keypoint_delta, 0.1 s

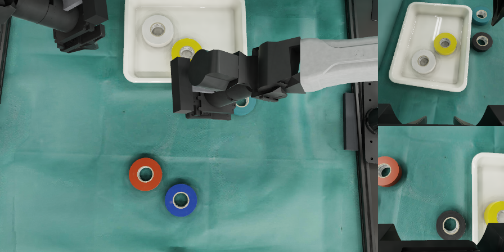R 67 703 170, -49 87 -2, -7 -2 100, 41. L -172 642 292, 57 82 12, 14 5 -99, 41. Camera 797, 4 98 17, 100 -4 0

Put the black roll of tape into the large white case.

R483535500504502503505503494 L500500500501500496500500505
